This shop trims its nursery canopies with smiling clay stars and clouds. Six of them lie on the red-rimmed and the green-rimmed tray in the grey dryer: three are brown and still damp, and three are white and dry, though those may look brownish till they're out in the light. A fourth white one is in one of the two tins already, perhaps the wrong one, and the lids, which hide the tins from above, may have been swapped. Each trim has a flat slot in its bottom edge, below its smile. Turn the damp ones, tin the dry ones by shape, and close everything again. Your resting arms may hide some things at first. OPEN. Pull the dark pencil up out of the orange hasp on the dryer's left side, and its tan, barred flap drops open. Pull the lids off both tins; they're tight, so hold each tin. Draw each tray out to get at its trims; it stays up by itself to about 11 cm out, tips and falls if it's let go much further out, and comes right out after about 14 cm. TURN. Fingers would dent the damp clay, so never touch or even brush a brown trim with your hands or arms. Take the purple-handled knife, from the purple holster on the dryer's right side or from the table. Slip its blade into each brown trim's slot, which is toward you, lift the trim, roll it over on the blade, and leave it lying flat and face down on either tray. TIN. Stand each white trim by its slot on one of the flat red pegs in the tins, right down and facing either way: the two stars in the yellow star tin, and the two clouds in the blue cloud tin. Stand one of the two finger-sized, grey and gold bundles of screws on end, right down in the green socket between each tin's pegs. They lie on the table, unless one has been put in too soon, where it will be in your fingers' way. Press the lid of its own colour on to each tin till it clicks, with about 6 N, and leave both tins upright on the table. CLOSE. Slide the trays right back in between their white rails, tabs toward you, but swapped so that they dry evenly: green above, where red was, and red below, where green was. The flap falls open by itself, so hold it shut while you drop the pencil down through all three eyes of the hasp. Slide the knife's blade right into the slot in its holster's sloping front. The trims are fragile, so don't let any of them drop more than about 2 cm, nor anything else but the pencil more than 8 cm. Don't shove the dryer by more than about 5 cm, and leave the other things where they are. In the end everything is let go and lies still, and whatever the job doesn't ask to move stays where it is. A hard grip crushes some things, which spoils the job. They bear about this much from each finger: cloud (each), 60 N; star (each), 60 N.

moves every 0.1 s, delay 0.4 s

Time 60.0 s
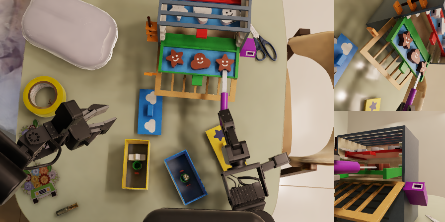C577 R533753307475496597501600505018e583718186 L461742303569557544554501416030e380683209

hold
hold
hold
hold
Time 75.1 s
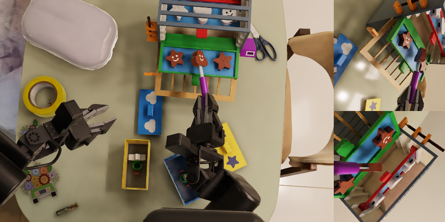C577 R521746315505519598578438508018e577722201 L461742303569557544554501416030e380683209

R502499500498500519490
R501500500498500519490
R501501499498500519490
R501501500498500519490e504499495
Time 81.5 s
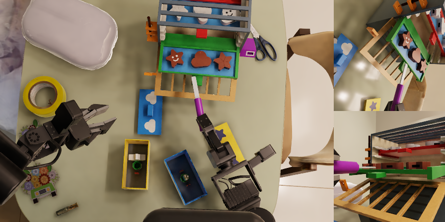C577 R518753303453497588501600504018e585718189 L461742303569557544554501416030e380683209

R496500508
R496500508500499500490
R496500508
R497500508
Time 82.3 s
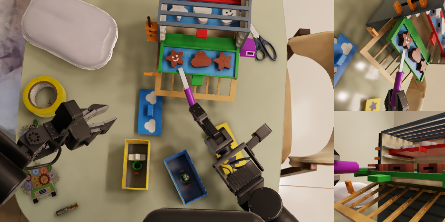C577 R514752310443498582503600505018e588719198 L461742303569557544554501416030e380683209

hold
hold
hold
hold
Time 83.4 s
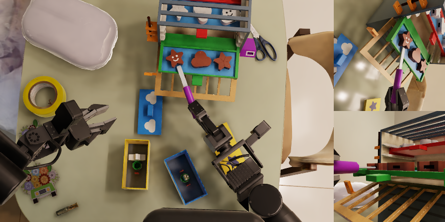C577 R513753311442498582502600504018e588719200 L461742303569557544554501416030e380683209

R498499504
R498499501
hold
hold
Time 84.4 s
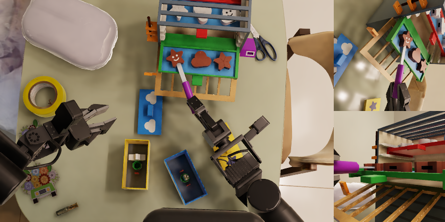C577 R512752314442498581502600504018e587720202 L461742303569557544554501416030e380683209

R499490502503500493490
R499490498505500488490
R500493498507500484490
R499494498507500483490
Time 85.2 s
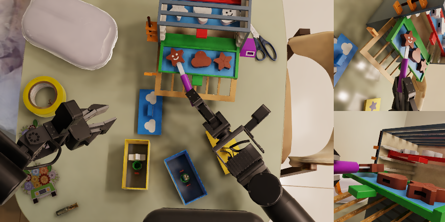C577 R512749318440504580522597512018e589719206 L461742303569557544554501416030e380683209

R499493499508500483490
R499493500507500483490e502499499
R499493500507500483490e501499499
R500493500507501483490
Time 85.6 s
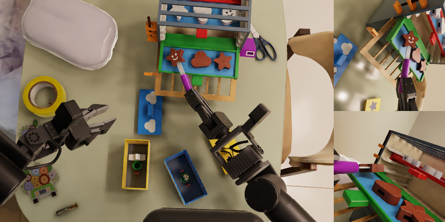C577 R512748318443512581546586520018e591718206 L461742303569557544554501416030e380683209

R499496499507501483490
R498496499507500483490
R498497500507500483490
R499497500508500483490
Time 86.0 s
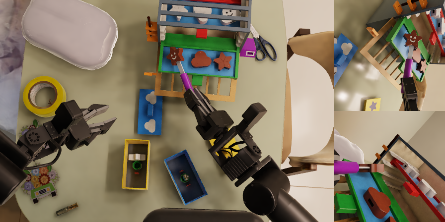C577 R512746318448518583567569527018e593717207 L461742303569557544554501416030e380683209

R498497499507500483490
R498498499507500482490
R497496500507500482490
R498497500507500483490
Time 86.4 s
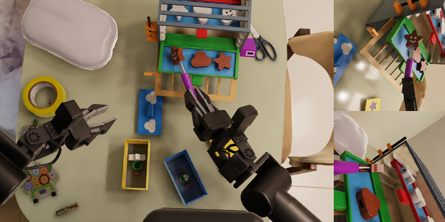C577 R512746318454522586583546532018e594716209 L461742303569557544554501416030e380683209

R498496500508500483490
R498498500507500483490
R497497500507500483490e497501505
R498497501507500482490e496501505
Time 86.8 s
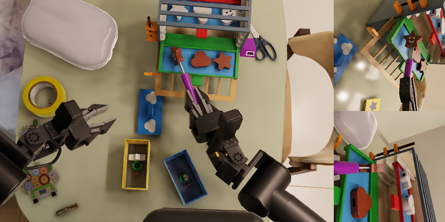C577 R512746318461525589592520534018e595716212 L461742303569557544554501416030e380683209

R498497500507501483490
R497496500507501483490
R496497499507500483490
R496496500507500483490
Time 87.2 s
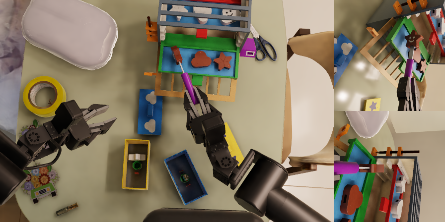C577 R512746318469525592594492534018e595715214 L461742303569557544554501416030e380683209

R497497500507500483490
R496496500507500483490
R496497500507500483490
R496497500507500483490
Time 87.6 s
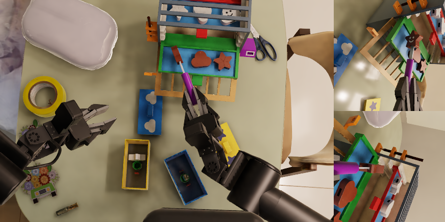C577 R512746318477524594588465531018e594715218 L461742303569557544554501416030e380683209

R497498500507500483490
R497500500507500483490
R497502500507500482490
R497502500506500482490
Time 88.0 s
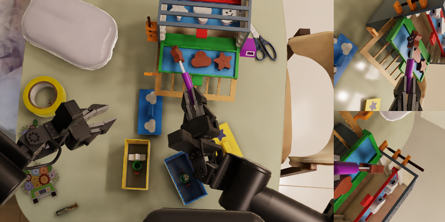C577 R512745319484520597576440525018e592715222 L461742303569557544554501416030e380683209

R497502500506500482490
R498502501507500482490e487502507
R497504500507500482490e486502507
R498506499506501483490
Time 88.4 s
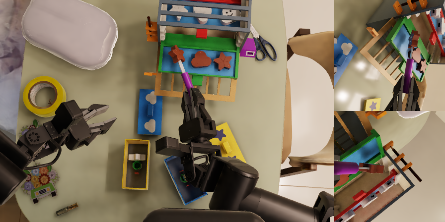C577 R512746319489514598558421518018e589715226 L461742303569557544554501416030e380683209

R497504500507500483490
R498503501507500482490
R498504501507500481490
R497503501507500482490
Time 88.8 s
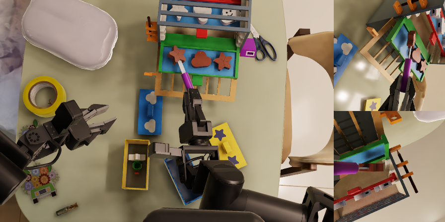C577 R512747319493507599536407510018e584716230 L461742303569557544554501416030e380683209

R497503500507500482490
R498501500504500489490
R498500500501500497490
hold
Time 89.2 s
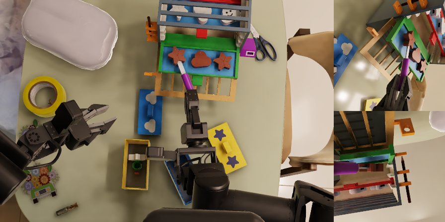C577 R512749319495500600511401500018e579716234 L461742303569557544554501416030e380683209

hold
hold
hold
R500502501
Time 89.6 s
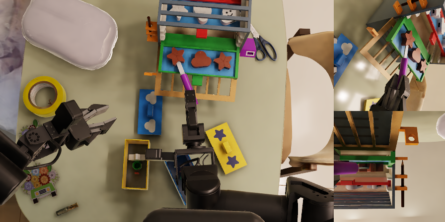C577 R511750319495496600498400496018e576715236 L461742303569557544554501416030e380683209

R499505501
R499507500499499499490
R499507500
R499504500
R500503500
R501503495
R503503492
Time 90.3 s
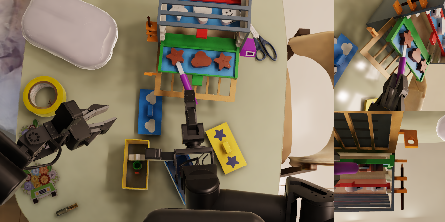C577 R511752319494496600498400496018e575716236 L461742303569557544554501416030e380683209

R504503488
R504503486
R505503482
R506503481
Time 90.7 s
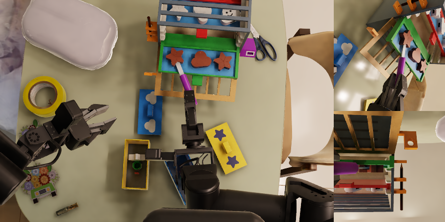C577 R511752319494496600497400496018e576716236 L461742303569557544554501416030e380683209

R505503482e507505482
R503502489e504504486
R503504490
R503501492500500501490
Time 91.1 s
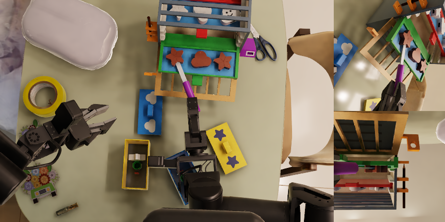C577 R513752314494496600497400496018e578716233 L461742303569557544554501416030e380683209

R503500492
R503500492
R503500492
R503500492
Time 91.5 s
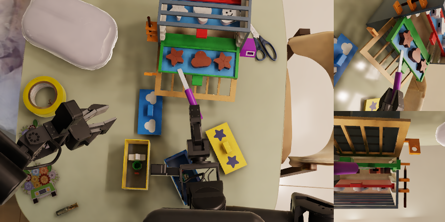C577 R514753309494497600497400496018e580718228 L461742303569557544554501416030e380683209

R502501493
R500500496e500503491
R500500497e500502492
R502503498
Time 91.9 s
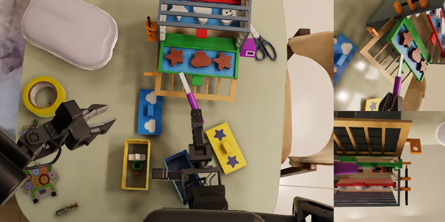C577 R515753306494496600498400496018e581718226 L461742303569557544554501416030e380683209

R501502499
hold
hold
hold
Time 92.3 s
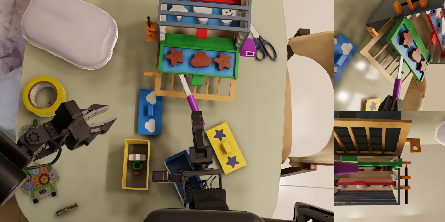C577 R516753305494496600498400496018e582719224 L461742303569557544554501416030e380683209

hold
R503495499498502508490
R505489497495503516490
R506485496493504519490
R507485496493504519490
R507485497493504519490
R507485497492504519490
R507485497492504519490
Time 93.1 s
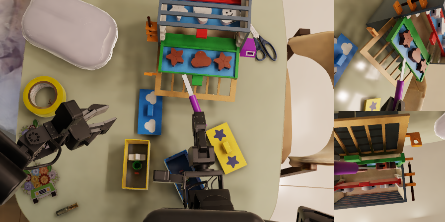C577 R517750304497500600512401501018e584719220 L461742303569557544554501416030e380683209

R507484497493504519490
R508485498493504518490
R508485498493504519490
R508485499493504519490e500501475
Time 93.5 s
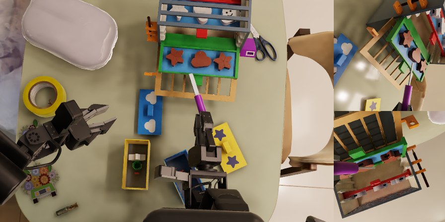C577 R519745303501511599538408510018e588719214 L461742303569557544554501416030e380683209

R508486498493504519490e498501475
R509487498493505519490
R509486499493505519490
R509486501494504519490
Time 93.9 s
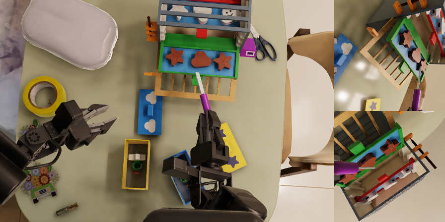C577 R522740302501522598561422517018e589719206 L461742303569557544554501416030e380683209

R509487501494504519490
R511489501493505518490
R511488502493505519490
R512490503493504519490
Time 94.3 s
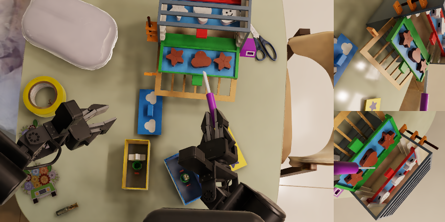C577 R525735302499532595580443520018e588719198 L461742303569557544554501416030e380683209

R513490503494505518490
R513491503494505518490
R512492503493505519490
R512494505494507518490
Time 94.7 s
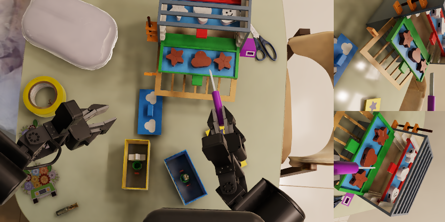C577 R529731302494541591593469520018e584719190 L461742303569557544554501416030e380683209

R510495505495509517490e477503495
R507497504495510517490e479502496
R508498505496511516490
R506500505496511517490
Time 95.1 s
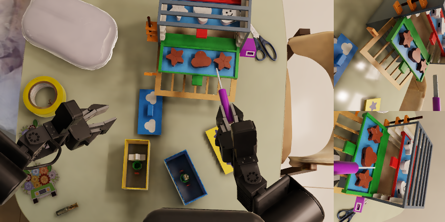C577 R533729303488548587599496516018e576720185 L461742303569557544554501416030e380683209

R506501505495511517490
R507501506495511517490e491501504
R507501508495511517490e504502506
R508503508495510516490
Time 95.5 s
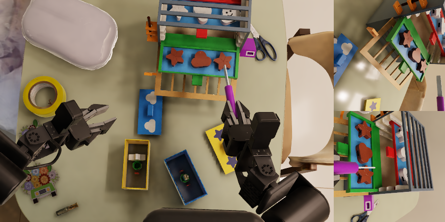C577 R535728305488551585598520502018e566721184 L461742303569557544554501416030e380683209

R508503509496510515490
R508502509496511516490e504501505
R507503509496511516490e507502506
R507504510496510516490
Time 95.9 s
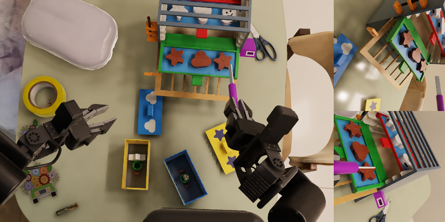C577 R537729307487554583589544485018e561721184 L461742303569557544554501416030e380683209

R506505510495509516490
R508504511495510516490e503502508
R509504511496511516490e506502508
R508505511496510516490
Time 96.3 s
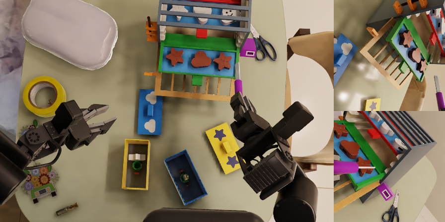C577 R540730310487557581573561469018e562722186 L461742303569557544554501416030e380683209

R507506511496509516490
R510505512496510516490e504502509
R510506512495511516490e506502510
R509507512496510516490
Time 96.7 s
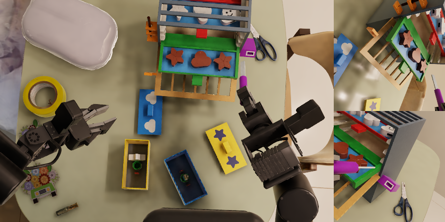C577 R544733314485559579551573455018e562722189 L461742303569557544554501416030e380683209

R508506512496509516490
R512507513496510516490e504502512
R511506514496510515490e507502512
R506504509498506509490
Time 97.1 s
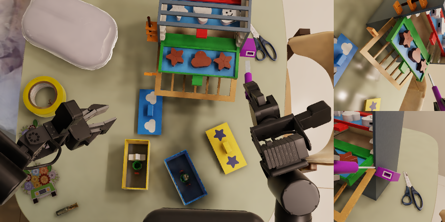C577 R548736318483561578525579444018e562723192 L461742303569557544554501416030e380683209

R501503508500502504490
R500504508e517500507
R501504509500501502490e523500508
R500503507
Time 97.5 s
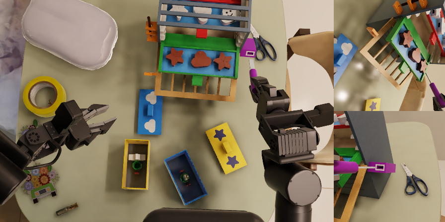C577 R552739323480562576500578437018e563723196 L461742303569557544554501416030e380683209

R499503507
R499503507500500501490
R499503507e521498508
R499500505e527497507
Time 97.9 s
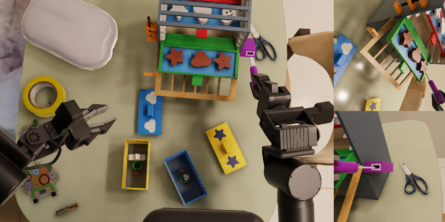C577 R553741325480561576496577437018e568723198 L461742303569557544554501416030e380683209

R499499502
R496498501
R497498501
R498498501
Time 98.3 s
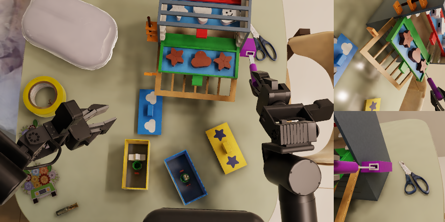C577 R554743328479561576494577436018e572723200 L461742303569557544554501416030e380683209

R499498501
hold
hold
hold
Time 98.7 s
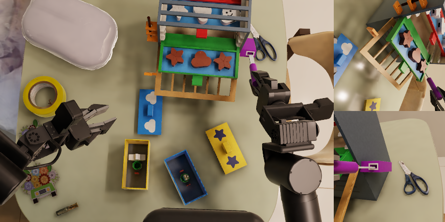C577 R553743328479561576495577436018e576723201 L461742303569557544554501416030e380683209

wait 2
R500501502499501500490
R500503504
R500505506e513497508
R501507506e518496509
R502508507
R501508507
R502511512
R502513514e511497516
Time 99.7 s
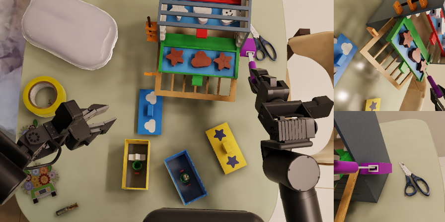C577 R553744330479562576494577436018e577722203 L461742303569557544554501416030e380683209

R501510511e513496513
R502508509
R501508509
R502508508
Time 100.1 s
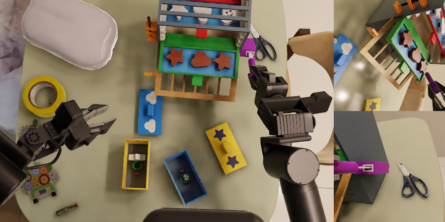C577 R553747333480562576494577436018e580722207 L461742303569557544554501416030e380683209

R501507507
R500506506e507497508
R500505505e508497508
R501505505
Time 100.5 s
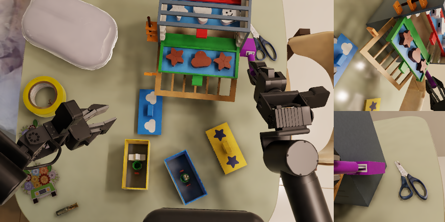C577 R554750337480562576494577436018e583721211 L461742303569557544554501416030e380683209

R501506506
R501505504
R501502502500501500523
R500501500500501500523
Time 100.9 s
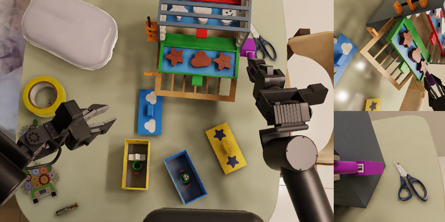C577 R554752339480562576494577436018e584720214 L461742303569557544554501416030e380683209

R500502500499500500520
R500502500499500500506e504499502
hold
hold
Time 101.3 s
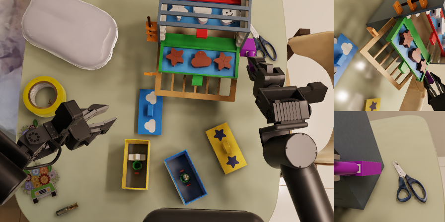C577 R554753341480562576494577436027e584720215 L461742303569557544554501416030e380683209

hold
hold
hold
hold
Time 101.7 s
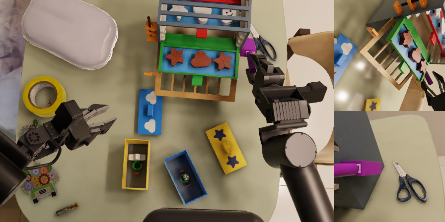C577 R554753341480562576494577436040e585719215 L461742303569557544554501416030e380683209

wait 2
R498488485
R497476471
R491477474503497492513
R488485484504494485513
R481490490504492484509
R482491495504492483500
R482491497504492483500
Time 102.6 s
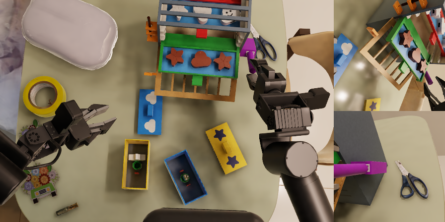C577 R553748335482562576496577436041e586719211 L461742303569557544554501416030e380683209

R482491497504492483500
R482491497505492483500
R482492498505492483500
R482493500504492482500
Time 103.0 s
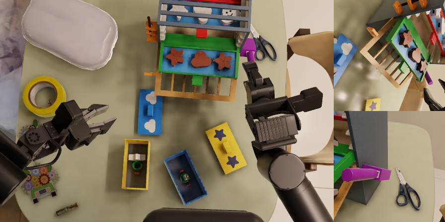C577 R548744331489562578521578441052e589719210 L461742303569557544554501416030e380683209

R483493502504492482500
R484494504504492483500e495500511
R484495506504493483500e493500511
R484496508504493483500
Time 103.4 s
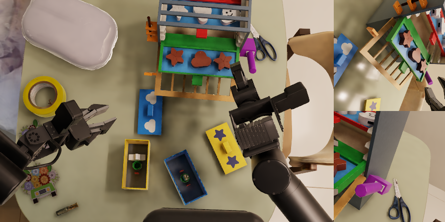C577 R542741330496559581546573449052e589718214 L461742303569557544554501416030e380683209

R483496509504492482500
R484496512505493482500
R483497514505493483500
R483498516504492483500
